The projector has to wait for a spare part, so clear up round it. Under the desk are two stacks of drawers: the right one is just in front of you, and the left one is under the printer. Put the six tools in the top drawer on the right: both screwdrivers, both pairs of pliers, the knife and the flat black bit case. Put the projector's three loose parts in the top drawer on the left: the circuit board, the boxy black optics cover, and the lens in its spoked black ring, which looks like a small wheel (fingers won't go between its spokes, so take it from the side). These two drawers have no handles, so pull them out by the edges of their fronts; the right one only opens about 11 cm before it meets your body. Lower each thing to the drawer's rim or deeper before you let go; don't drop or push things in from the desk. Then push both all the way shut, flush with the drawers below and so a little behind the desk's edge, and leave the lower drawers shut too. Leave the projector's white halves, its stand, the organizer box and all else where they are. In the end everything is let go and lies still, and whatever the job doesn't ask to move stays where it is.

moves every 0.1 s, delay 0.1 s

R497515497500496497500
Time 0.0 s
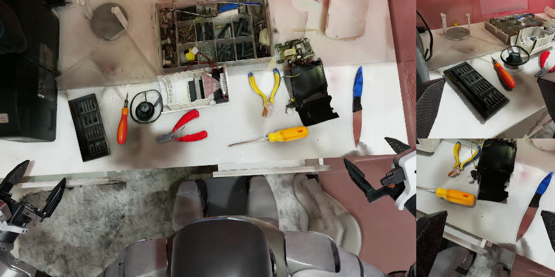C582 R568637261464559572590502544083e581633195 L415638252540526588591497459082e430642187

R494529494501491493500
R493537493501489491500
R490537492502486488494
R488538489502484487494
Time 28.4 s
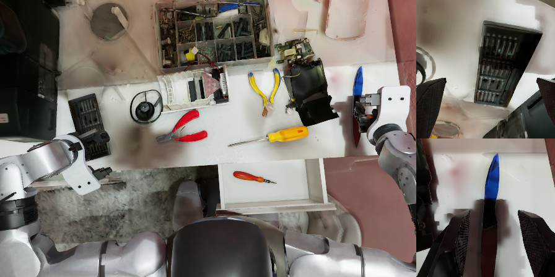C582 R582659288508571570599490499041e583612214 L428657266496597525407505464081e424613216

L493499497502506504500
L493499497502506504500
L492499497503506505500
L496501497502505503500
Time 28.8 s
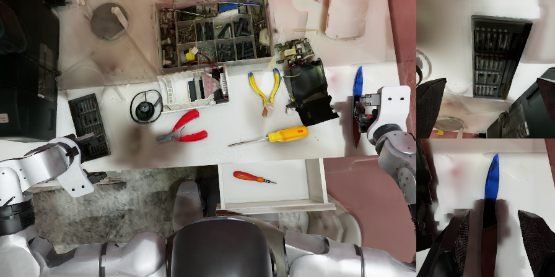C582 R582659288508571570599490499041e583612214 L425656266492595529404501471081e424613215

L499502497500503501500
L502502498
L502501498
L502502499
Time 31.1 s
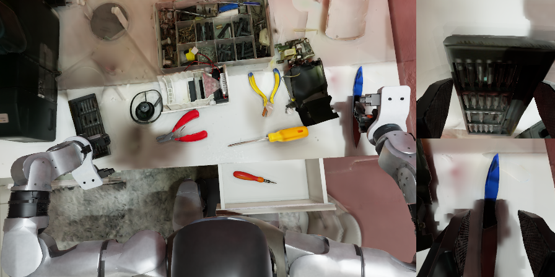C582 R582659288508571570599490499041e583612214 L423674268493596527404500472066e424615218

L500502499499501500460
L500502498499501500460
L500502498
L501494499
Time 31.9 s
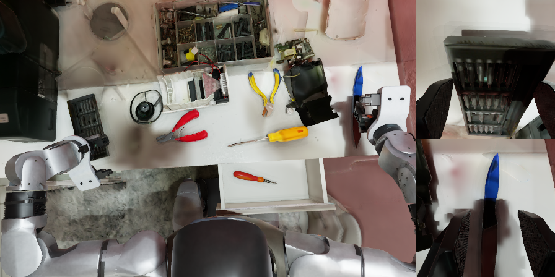C582 R582659288508571570599490499041e583612214 L423668268492596525404499472067e424615218

L500486501
L499494501
L499495502
L499495503
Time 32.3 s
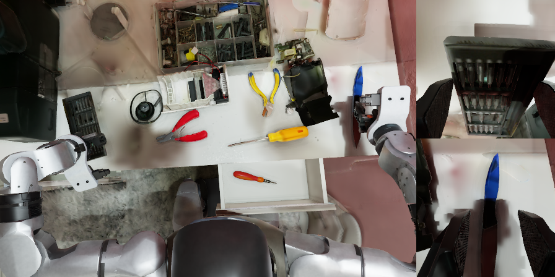C582 R582659288508571570599490499041e583612214 L424666267492597525404499472067e424615218

L499495503
L499496502
L499498501
hold
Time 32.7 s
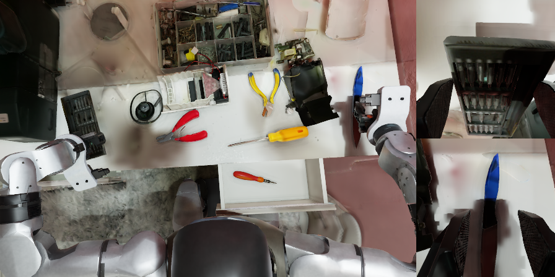C582 R582659288508571570599490499041e583612214 L423665268492596526404499472067e424614217

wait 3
L514491501502495494490
L528483503503490488490
L543477504503488482490
L547477502502488480490
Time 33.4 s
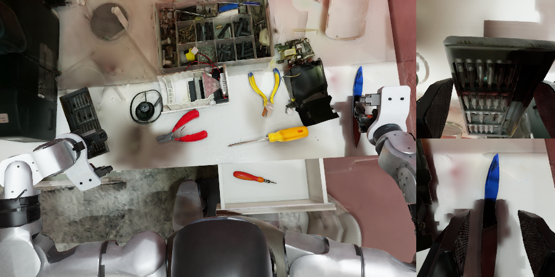C582 R582659288508571570599490499041e583612214 L430660269498596529408510463067e424614216

L546478500501489481490
L544479500500490483490
L541482500500492485490
L540483498499493486490
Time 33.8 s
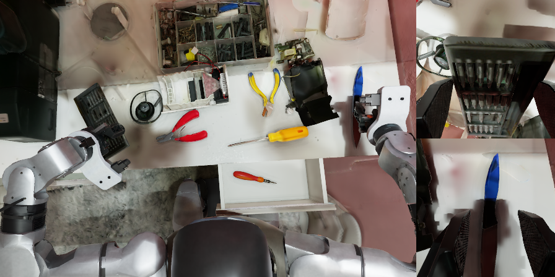C582 R582659288508571570599490499041e583612214 L445652270513594532417528452067e424613215

L540483497498494487490
L542483497497495487490
L530489497497497490490
L530491496496497491490
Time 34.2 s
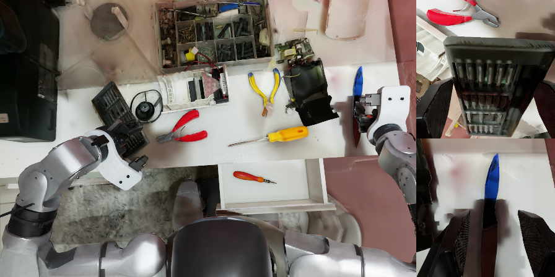C582 R582659288508571570599490499041e583612214 L457646269524592532425538446067e424613216

L533490495495498491490
L541487494494498489490
L528491495495498492490
L528492493494499493490
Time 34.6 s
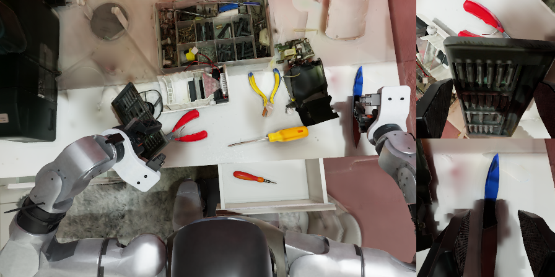C582 R582659288508571570599490499041e583612214 L468642268532590529431543442067e425613221

L533492492492500492490
L541490491490502490490
L527494494492500493490e505503522
L526495493490500494490e508502524
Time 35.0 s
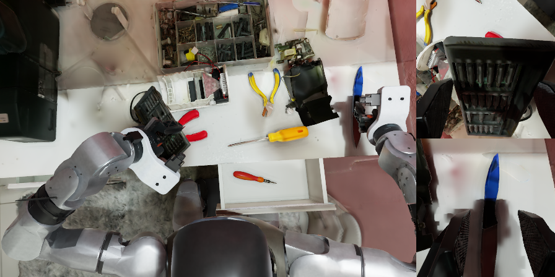C582 R582659288508571570599490499041e583612214 L480639265541589520434544439067e427613229

L531493491489502493490
L536492490488503493490
L535493489486502492490
L537494489483503492490
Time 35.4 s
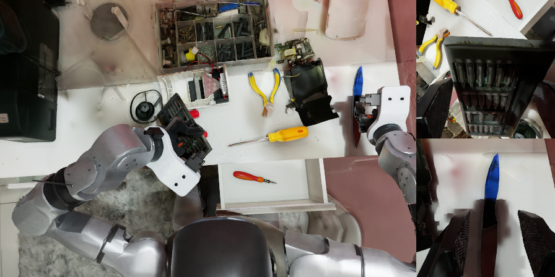C582 R582659288508571570599490499041e583612214 L492636262548587507435541436066e431613238

L528496492486502494490
L529496492485503494490
L532496490483503494490
L540496486480505492490e525499523
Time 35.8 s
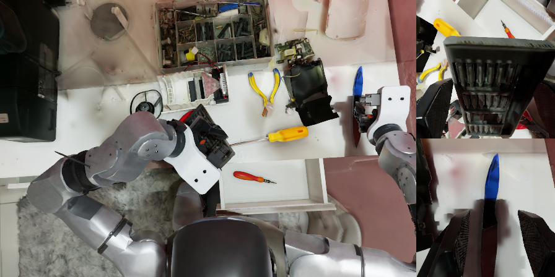C582 R582659288508571570599490499041e583612214 L503635258555583487434533432066e438613247

L539496486480504492490
L539497486480504492490
L539497485480504492490
L526498491487502494490
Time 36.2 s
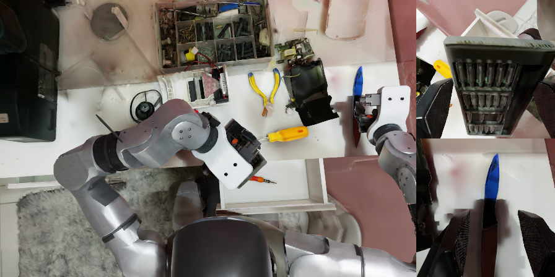C582 R582659288508571570599490499041e583612214 L518634252561570463433521429066e448615255

L526500491487502494490
L531501488486503493490
L528501488487503494490
L527501489489503494490
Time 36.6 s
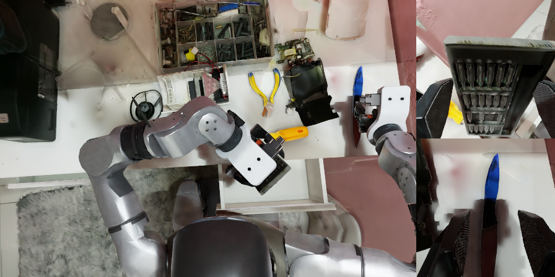C582 R582659288508571570599490499041e583612214 L527635248564560452432515428066e455618258

L531504486488504493490
L531504484488504493490
L529509486491504493490
L530514484494505492490
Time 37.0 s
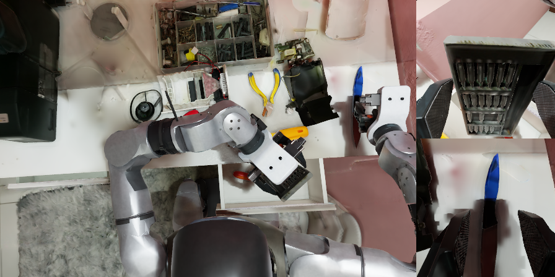C582 R582659288508571570599490499041e583612214 L537637244566548442430510429066e464624260

L532518481495507492490
L521512489498504494490
L515518490504505495490
L513527488509507496490
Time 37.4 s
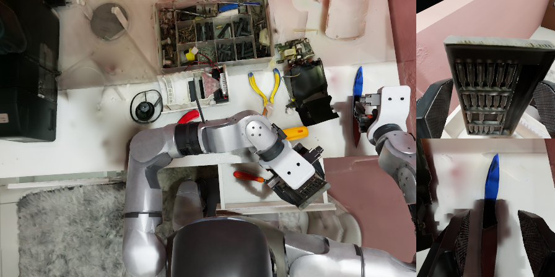C582 R582659288508571570599490499041e583612214 L545643240566541436427511432066e471631260

L514533484511509495490
L511536489516508496490e514518495
L509538492520507497490e512516495
L506525494516506498490
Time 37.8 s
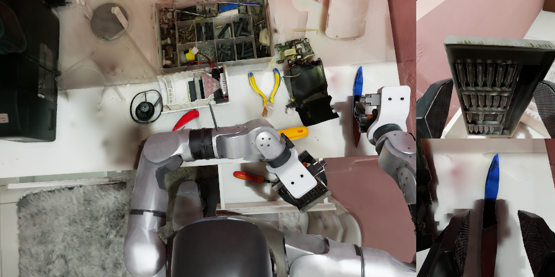C582 R582659288508571570599490499041e583612214 L549656236561549438423523441066e475636259

L505524496517505498490
L505528497519505498490
L505533497522504498490
L504533497523504497490
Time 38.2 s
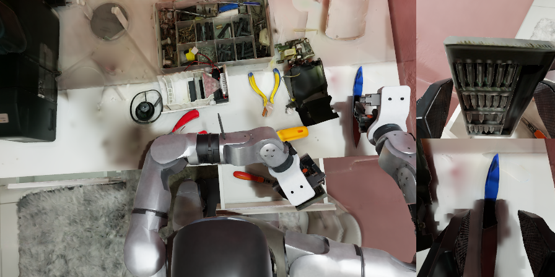C582 R582659288508571570599490499041e583612214 L551666237560561448421535450066e476638259

L504531498523503497490
L503530499523503497490
L503529501523501496490
L503529502524500496490
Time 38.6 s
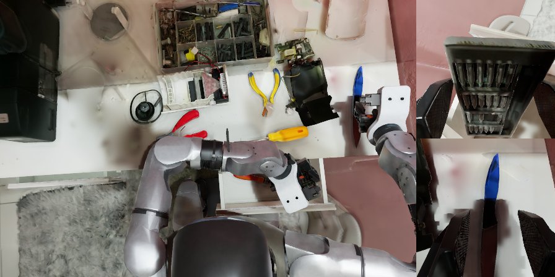C582 R582659288508571570599490499041e583612214 L551678240561572467422548461066e477639258

L504527502523499495490
L504526503522498495490e504513495
L503522502519498495490e503514494
L503517502517499495490
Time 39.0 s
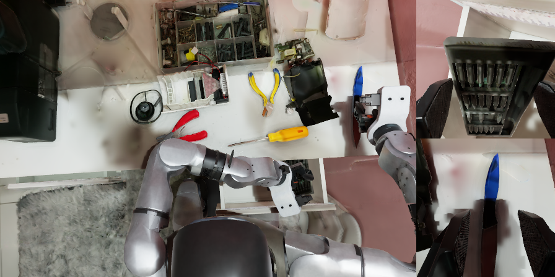C582 R582659288508571570599490499041e583612214 L551688243564576489425559470066e478642257

L504507499511501496490
L504501495505502497490
L504497492502503497514
L504496491501503497513
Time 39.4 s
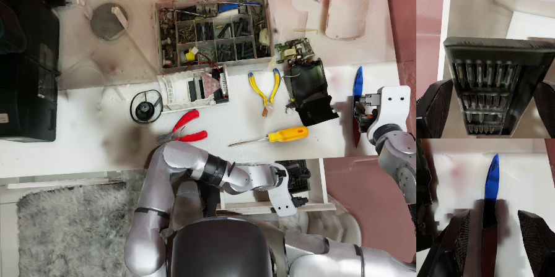C582 R582659288508571570599490499041e583612214 L551691245566576497427563474073e478644256

L504496491501504497510
L503497491500503498500
L502498493500503498500
L501499496
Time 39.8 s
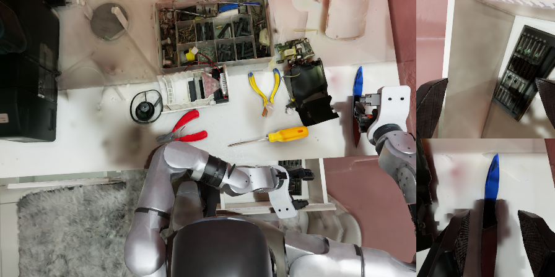C582 R582659288508571570599490499041e583612214 L552690243567574496427564476078e478643257

L499482501499500500500
L497465506
L498452509497499500500
L500451510495499499500
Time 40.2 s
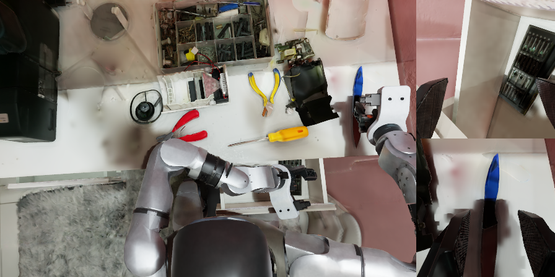C582 R582659288508571570599490499041e583612214 L552681245567574496427565477078e477639258

L505451513494500496492
L509452515494501494492
L508468512496501496495
L504484507497500498500
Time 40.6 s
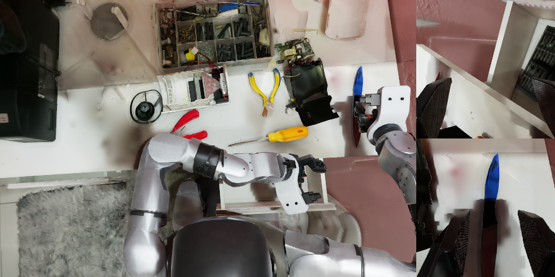C582 R582659288508571570599490499041e583612214 L554666249571570492430567475070e476634260

L500495503e499503500
L500497501e499504499
L500498502
L501498503
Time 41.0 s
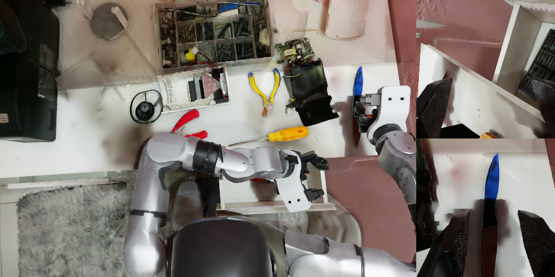C582 R582659288508571570599490499041e583612214 L554665249571570490430566473070e475634260

L500498502
L500499502
hold
hold
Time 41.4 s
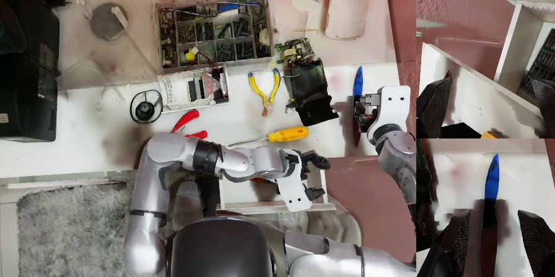C582 R582659288508571570599490499041e583612214 L554665249571570491430567473070e475634260

hold
L486499504497500499500
L471498508493501497500
L462497507491503496500
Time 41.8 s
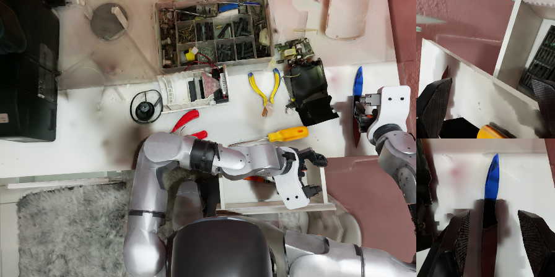C582 R582659288508571570599490499041e583612214 L549665253572569491432567470070e471634260

L473497498492505497500
L474497495492505497500
L469498497491503497500
L461498500491502497500
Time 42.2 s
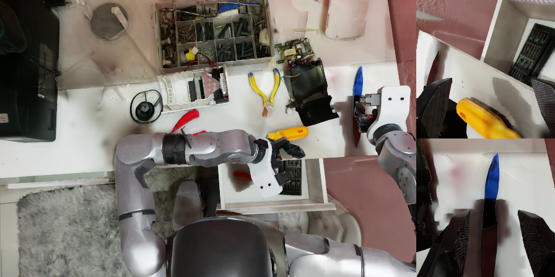C582 R582659288508571570599490499041e583612214 L537665256573566484433566465070e458637258

L473497495493503497500
L473498493493502497500e475508487
L469499493492500497500e473509483
L462499496492499498500
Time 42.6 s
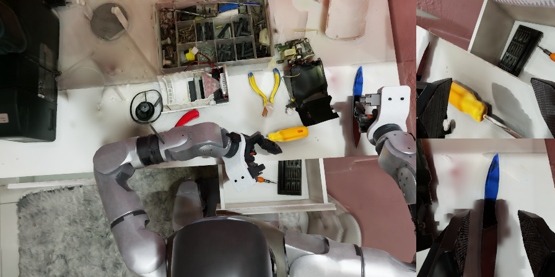C582 R582659288508571570599490499041e583612214 L525665256575563480435564459070e447638253

L474497494494501498500
L474498491494500498500
L469500490493498498500
L462502490492496498500
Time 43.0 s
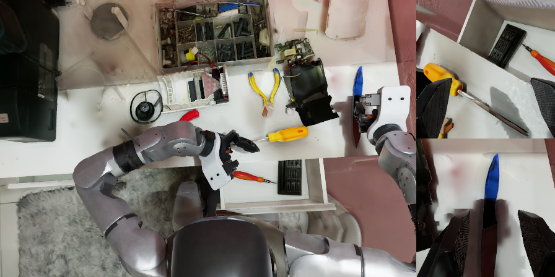C582 R582659288508571570599490499041e583612214 L513666256576562480437562454070e437638246

L474499490493499497500
L475500489494498498500
L470501488494496499500
L463504487493493500500
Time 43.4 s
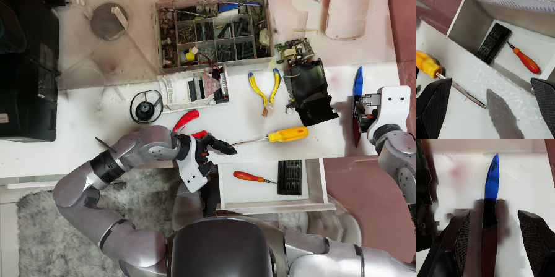C582 R582659288508571570599490499041e583612214 L501668254576562481439559447070e430636237

L477499488494496498500e488496476
L477500487494495498500e489494475
L473502486495493499500
L466504484495492501500
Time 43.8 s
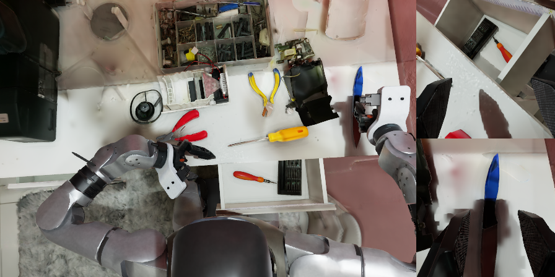C582 R582659288508571570599490499041e583612214 L489670251577562484443554439070e425632228

L478501487496494499500
L477503488496493500500
L472506486496491501500
L465509483495489503500
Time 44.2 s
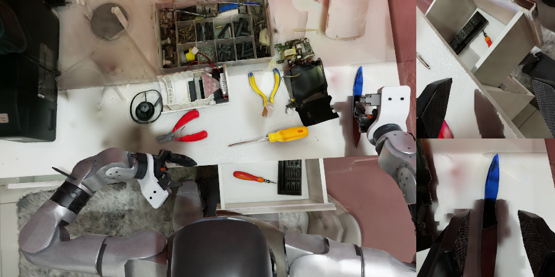C582 R582659288508571570599490499041e583612214 L479672247576564489447551432070e423625220

L475506486496492501500
L475507487496491501500
L470510487496489502500
L462513485496487504500
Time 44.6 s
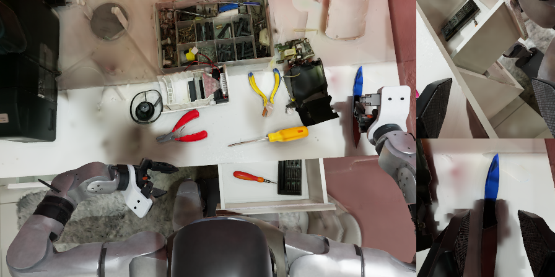C582 R582659288508571570599490499041e583612214 L469674242575566496453548426070e423618215

L472509487497490503500
L471510487497489504500
L467512487497487504500
L459515486496485506500
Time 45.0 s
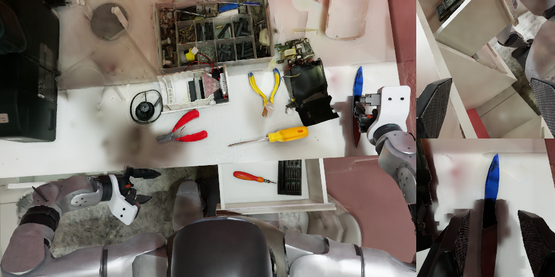C582 R582659288508571570599490499041e583612214 L458677240572570505460547421070e424614214

L470511488496489504500
L469511488497488506500
L465512488498485506500
L460514486497484508500
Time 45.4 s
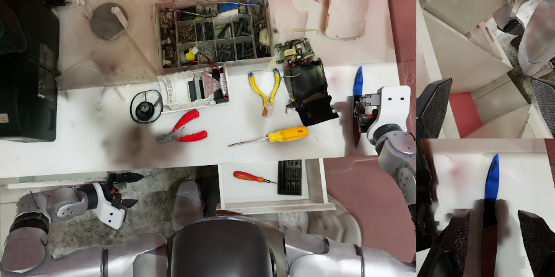C582 R582659288508571570599490499041e583612214 L448681238567573515469546417070e424613213

L458515487498483509500
L457516487498483509500
L461515488498484509500
L459515489498484510500
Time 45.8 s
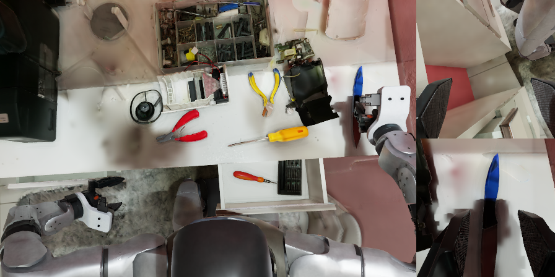C582 R582659288508571570599490499041e583612214 L434686237555578528481545413070e424615213

L457516489499483511500
L462514489498485509500
L463513489498485510500
L464511492499484510500
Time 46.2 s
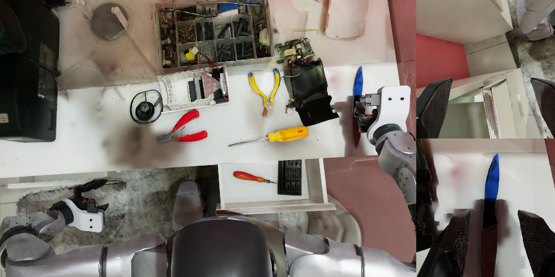C582 R582659288508571570599490499041e583612214 L423691236543583537490545411070e423618213

L465511492499485510500
L474507492499489507500
L477506491498490507500
L478505490498490507500
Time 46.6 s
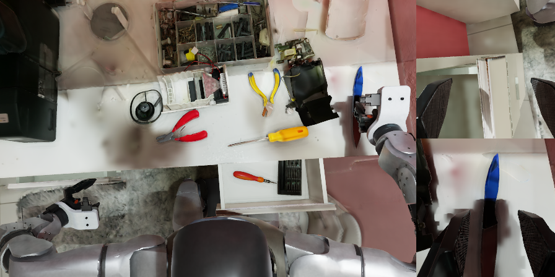C582 R582659288508571570599490499041e583612214 L416693237533584543497547412070e423620212

L479506490497491506500
L481505489497492506500
L483504489497493505500
L483504488497493505500
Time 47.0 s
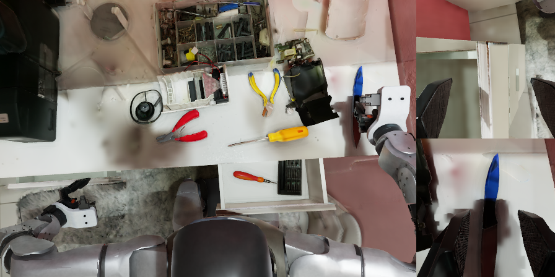C582 R582659288508571570599490499041e583612214 L413695237527585545500547412070e422621212

L484504489497493505500
L483504489497493505500
L485503488496494505500
L488502487496496504500
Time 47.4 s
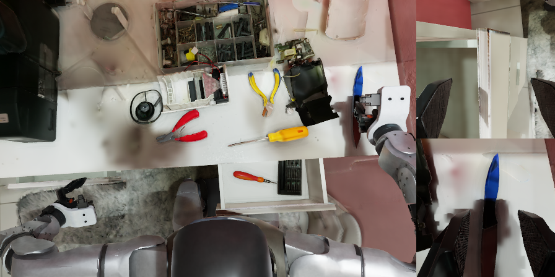C582 R582659288508571570599490499041e583612214 L410696238523585548503548412070e422622212

L490501487496497503500
L492500487496497502500
L492500487496497502500
L492500487496497502500
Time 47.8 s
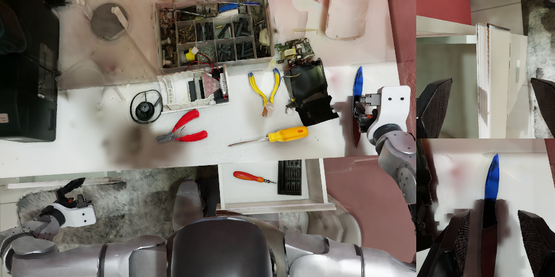C582 R582659288508571570599490499041e583612214 L409696237521586547503547412070e422622212

L493500491497498502500
L496499496
L498499497
L499500498
